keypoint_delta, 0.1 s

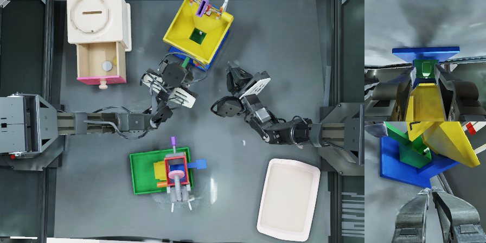R 109 803 192, -47 25 85, 43 -77 47, 0. L -20 824 193, 40 51 76, -88 -3 48, 28. Camera 876, -3 100 5, 100 3 0

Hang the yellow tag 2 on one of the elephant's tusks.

R510495492498502498498502498 L496493491495499502503500498
